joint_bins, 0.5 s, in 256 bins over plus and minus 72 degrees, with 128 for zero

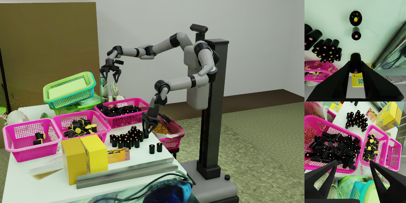R joints -52 36 -31 -86 -1 -4 -80, 566 -71 274, 9 58 -81, 85 38 37, 83. L joints -41 60 -29 -80 -107 -64 -5, 504 428 126, 35 4 -94, -5 100 2, 29. Camera 954 1765 807, -32 -88 -34, -94 34 0

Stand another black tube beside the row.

128 128 128 128 128 128 128 237 130 116 131 144 111 132 137 70
